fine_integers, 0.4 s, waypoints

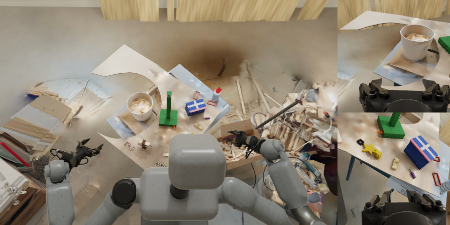R 342 -311 148, 52 43 -74, 85 -35 39, 35. L 292 456 178, 74 -29 -61, -36 -93 1, 89. Camera -119 35 1295, 47 0 -88, 0 -100 -1
34159,-31062,14788,-22971,-17757,-11270,3496,29218,45624,17752,26274,-4812,12946,8940

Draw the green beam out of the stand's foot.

37315,-20035,12354,-17364,-25290,-8445,3436,29218,45624,17752,26274,-4812,12946,8940
